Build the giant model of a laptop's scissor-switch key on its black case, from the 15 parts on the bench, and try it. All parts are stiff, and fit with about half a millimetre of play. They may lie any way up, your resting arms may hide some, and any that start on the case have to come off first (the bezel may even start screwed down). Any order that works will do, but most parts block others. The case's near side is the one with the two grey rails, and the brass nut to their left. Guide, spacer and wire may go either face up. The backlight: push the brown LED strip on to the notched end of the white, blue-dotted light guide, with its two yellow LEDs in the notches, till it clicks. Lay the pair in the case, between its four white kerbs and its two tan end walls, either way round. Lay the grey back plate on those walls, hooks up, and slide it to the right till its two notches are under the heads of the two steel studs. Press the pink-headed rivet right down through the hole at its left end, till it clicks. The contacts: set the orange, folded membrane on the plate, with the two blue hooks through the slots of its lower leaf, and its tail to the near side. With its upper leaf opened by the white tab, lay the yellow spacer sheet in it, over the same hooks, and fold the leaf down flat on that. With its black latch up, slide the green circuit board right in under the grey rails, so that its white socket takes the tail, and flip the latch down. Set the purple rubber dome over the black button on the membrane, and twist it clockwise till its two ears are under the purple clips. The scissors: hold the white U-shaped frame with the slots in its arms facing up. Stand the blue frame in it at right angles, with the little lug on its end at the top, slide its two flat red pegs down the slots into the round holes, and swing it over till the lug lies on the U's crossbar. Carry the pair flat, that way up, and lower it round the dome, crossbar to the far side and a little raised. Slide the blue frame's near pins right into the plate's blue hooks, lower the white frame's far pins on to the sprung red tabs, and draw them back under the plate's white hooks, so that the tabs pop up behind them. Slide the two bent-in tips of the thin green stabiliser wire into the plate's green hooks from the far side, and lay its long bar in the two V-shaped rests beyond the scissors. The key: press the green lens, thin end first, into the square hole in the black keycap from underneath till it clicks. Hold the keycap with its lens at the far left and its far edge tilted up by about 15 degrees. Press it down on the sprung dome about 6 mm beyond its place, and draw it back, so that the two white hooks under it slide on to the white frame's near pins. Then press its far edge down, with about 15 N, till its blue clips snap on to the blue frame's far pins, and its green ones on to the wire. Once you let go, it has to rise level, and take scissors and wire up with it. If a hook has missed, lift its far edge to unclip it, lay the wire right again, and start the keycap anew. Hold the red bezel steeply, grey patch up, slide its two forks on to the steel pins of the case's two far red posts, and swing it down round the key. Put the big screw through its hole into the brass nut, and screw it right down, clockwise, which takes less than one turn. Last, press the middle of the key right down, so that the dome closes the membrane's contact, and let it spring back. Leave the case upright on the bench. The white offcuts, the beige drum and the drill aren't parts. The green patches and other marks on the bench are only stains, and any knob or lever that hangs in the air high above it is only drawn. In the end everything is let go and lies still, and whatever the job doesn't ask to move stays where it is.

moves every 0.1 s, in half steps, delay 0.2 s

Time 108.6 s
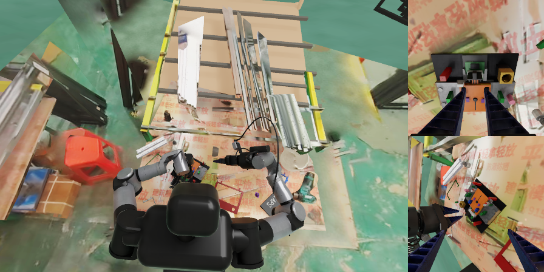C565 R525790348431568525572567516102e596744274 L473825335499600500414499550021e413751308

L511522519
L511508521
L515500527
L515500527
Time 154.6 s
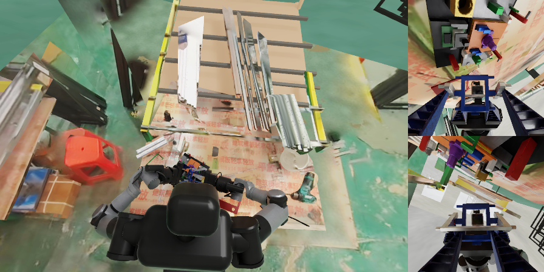C565 R483809332407520532480545413046e586750283 L480813335563574525520454587086e390764269

hold
hold
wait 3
R502502502500500500515
R502502502500502500515
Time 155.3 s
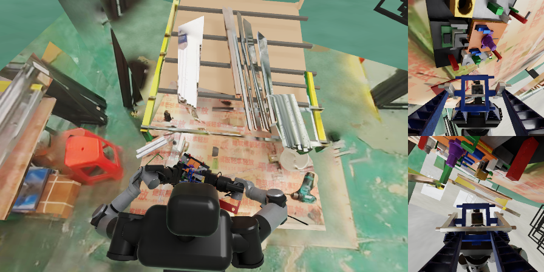C565 R483809332407520532480545413046e586750284 L480813335563574525519454587086e390764269

R500500500500502500510
R498496498
R512492497
R524490491
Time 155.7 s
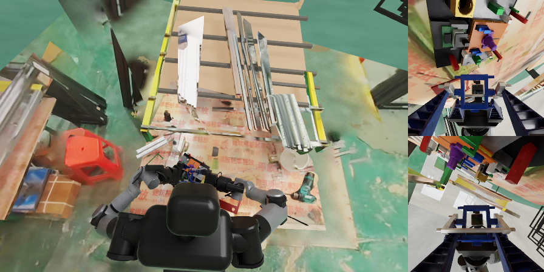C565 R483810332408521532480546414059e586750283 L480813335562574525520454587086e390764269

R527490489
R512494493
R508494492
R510494493
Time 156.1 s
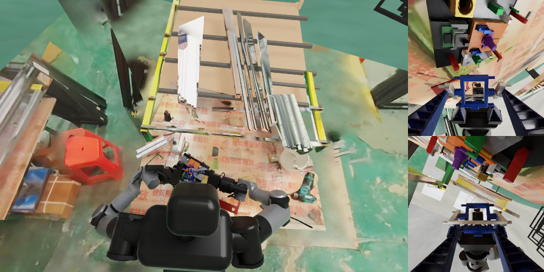C565 R488809331408521533480547414059e589748282 L480813335562574525520454587086e390764269

R512494493
R510494493
R510494493
R512494493
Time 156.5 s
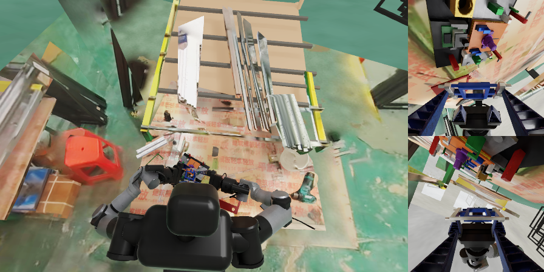C565 R490808330408521533480547414059e590747281 L480813335563574525520454587086e390764269

R508494494
R502496496
R498496496
R498498498
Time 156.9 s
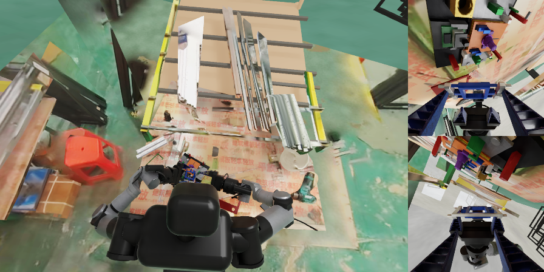C565 R492808329408521533480547414059e591746280 L480813335563574525520454587086e390764269

R496498498
R498498498
R496496498
R498498498
hold
hold
R498496498
R498496498
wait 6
R525498517527490485515
R552494533553478473515
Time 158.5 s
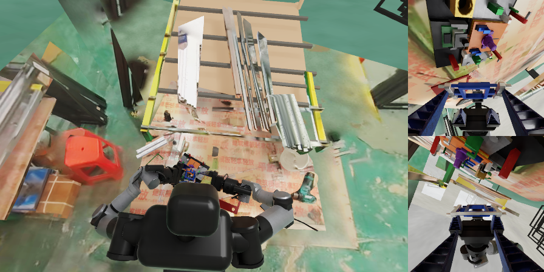C565 R492808329408521532480546414059e592745281 L480813335563574525520454587086e390764269

R570492545564476467520
R570492541564474465513
R574490544562474465524 L518466537492482502490
R578486546562472465519 L536432576482464501490
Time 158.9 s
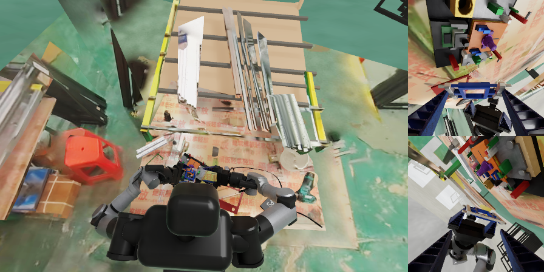C565 R503807334408528527504576435081e594739284 L480813335563574525520454587086e391764271

R584486546560472463510 L546422590482452497490
R590484548560472461500 L534444582478442497490
R596480549558470459500 L525472559478440493490
R602476551556468459500 L518488547483440489490
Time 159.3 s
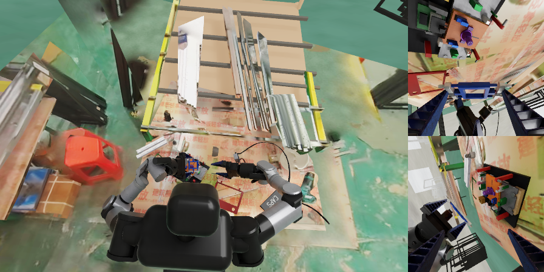C565 R520805343412541523536591478103e597729286 L486803349553578532491467594086e401766281

R560482533531482478500 L505516524483440487490
R517492513508498494500 L497528512487440483490
R496500498 L487556485489440479490
R498502498 L484572467491440476490
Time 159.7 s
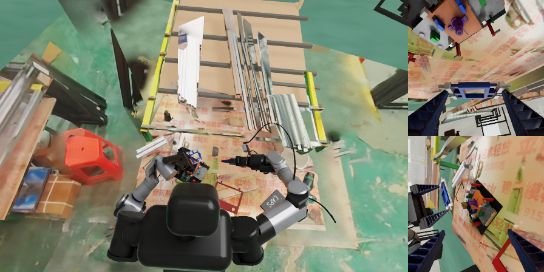C565 R535801351418552524556582512103e599721287 L487803359541579546442483579086e415772278

L476594451491452480490
L475602445493462482490e493508394
L482596463494478490490e479498443
L495582480
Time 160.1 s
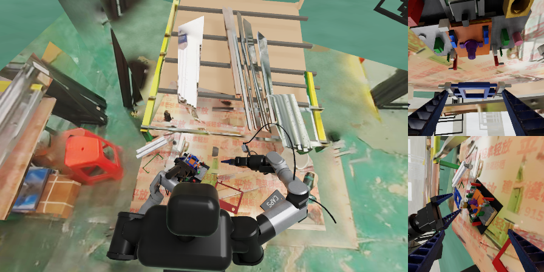C565 R535801350418552524556582512103e599721287 L483817354534575557417496555086e420778261

L500542496
L500518494
hold
hold
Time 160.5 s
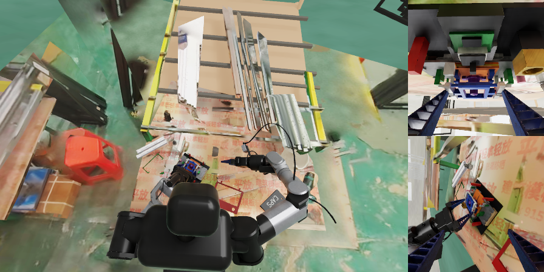C565 R535801350418552524556582512103e599721287 L481830350533575557413499550086e418778254

hold
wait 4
L498504498
L498508498
L496508498
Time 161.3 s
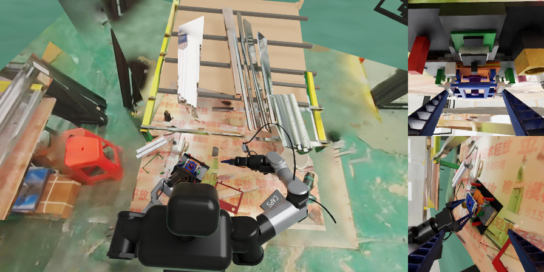C565 R535801350418552524556582513103e599721287 L482830350533575557414500550086e418778254

L498508498e475494515
L498510500e473494517
L500508502
L500506500
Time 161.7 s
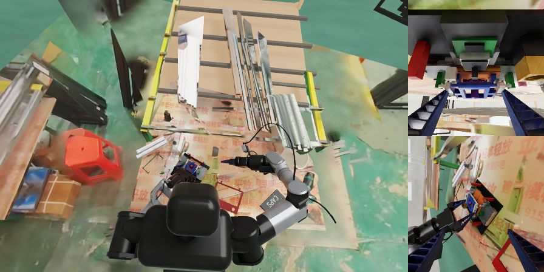C565 R535801350418552524556582513103e599721287 L482832350533575557413500550086e416777255

L500506502
L502502504e487496513
L504500508e487496519
L504498508
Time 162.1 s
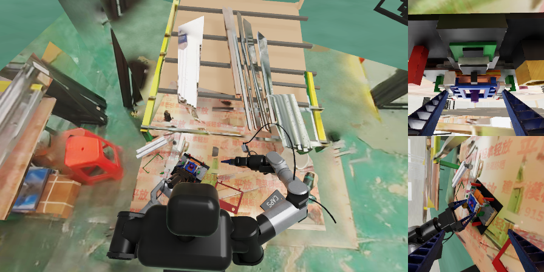C565 R535801350418552524556582513103e599721287 L482833350533575557413500550086e415777257

L504500506
L504500508
L504500506
L504500506
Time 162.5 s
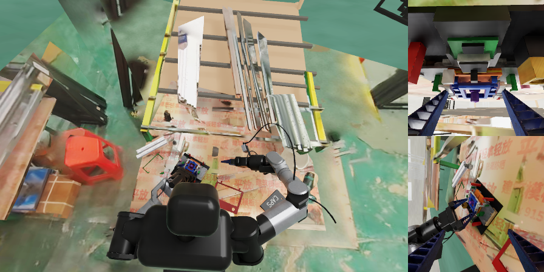C565 R535801350418552524556582513103e599721287 L483833351533575557414499550086e414777260

L504500508e489496517
L504500506e487496517
hold
hold
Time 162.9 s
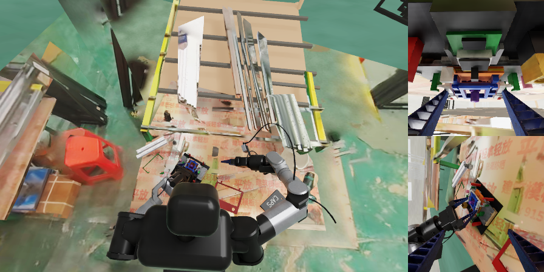C565 R535801350418552524556582513103e599721287 L483833352533575557413500550086e414776262

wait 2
L498500502496502502490
L498500502494502504490
L500500502492500506490
L500500500492500506490
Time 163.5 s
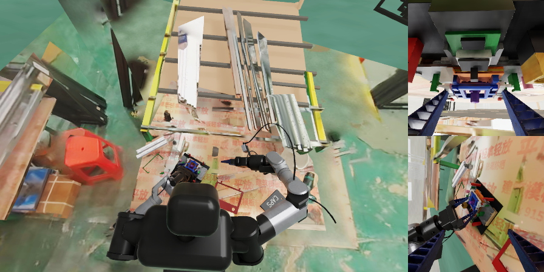C565 R535801350418552524556582513103e599721287 L483833353533576556414500551086e413776264

L502500502492500506490
L500500502492500506490
L500500502492500504490e501494530
L500500502490500504490e498492532
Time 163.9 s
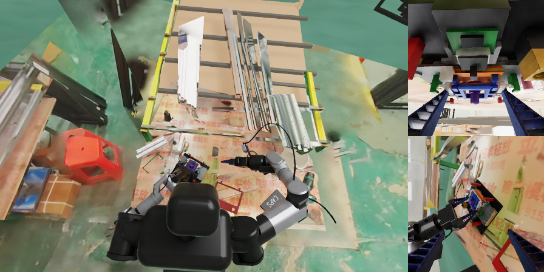C565 R535801350418552524556582513103e599721287 L483833352529581551414499551086e415776268

L500500502490500506490
L500502500492500506490
L500502500492500506490
L500502500490500506490
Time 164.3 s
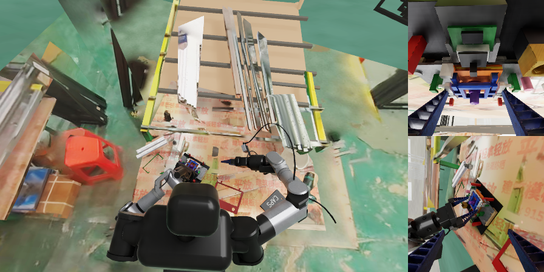C565 R535801350418552524556582513103e599721287 L483834353526586545414500551086e415774274

L500502500494500504490e501494522
Le495494512
L498504498
L498504498
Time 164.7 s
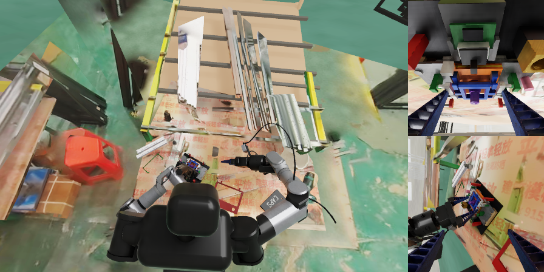C565 R535801350418552524556582513103e599721287 L484833353524588541414500551086e417774277

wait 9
L498504496
L496504494
L494502492
L494502492
L496502492
